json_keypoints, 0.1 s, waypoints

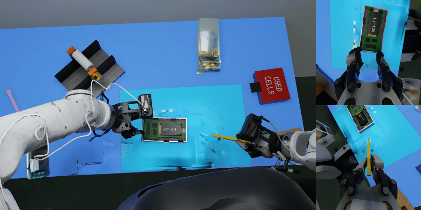R 266 -240 98, 32 63 -71, 77 -61 -19, 8. L 378 50 60, -10 -58 -81, -100 5 8, 39. Camera 191 26 1005, 25 -5 -97, -19 -98 0
{"right": {"points": [227.6, -315.1, 183.9, 254.6, -231.2, 101.2, 276.5, -248.6, 95.7]}, "left": {"points": [389.4, 119.2, 157.2, 348.3, 51.0, 62.7, 407.1, 48.0, 57.8]}}

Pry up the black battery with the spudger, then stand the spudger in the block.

{"right": {"points": [222.3, -321.5, 197.0, 253.1, -245.3, 109.0, 267.5, -258.6, 104.9]}, "left": {"points": [388.7, 123.7, 156.7, 349.8, 50.3, 65.7, 404.9, 51.4, 58.3]}}
